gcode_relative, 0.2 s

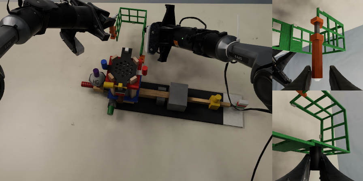R 508 -36 96, 64 55 -54, 69 -10 71, 15. L 497 92 160, 49 -66 -57, 81 59 1, 25. Camera -4 23 705, 44 -2 -90, -1 -100 1

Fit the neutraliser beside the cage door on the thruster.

T1 G91 G1 X0.0 Y0.0 Z0.0 A0.0 B0.0 C0.0 S0.0
T2 G91 G1 X0.3 Y0.1 Z0.0 A0.0 B0.0 C0.0 S26.1
